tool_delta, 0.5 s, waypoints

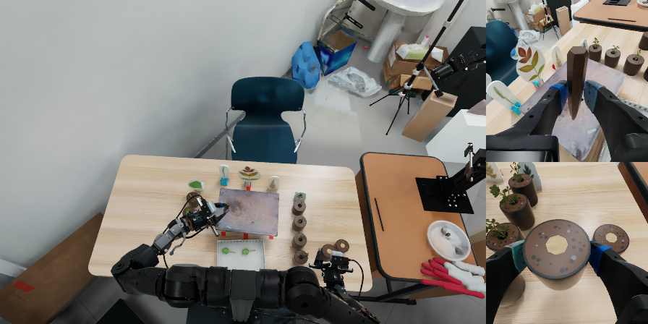R 372 1195 318, 9 42 91, 99 1 -10, 57. L -41 1049 439, 81 27 52, 51 13 -85, 17. Camera 1309, 2 85 52, 100 -2 0

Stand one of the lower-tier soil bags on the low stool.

R591363502541507482486 L500500500500500500483
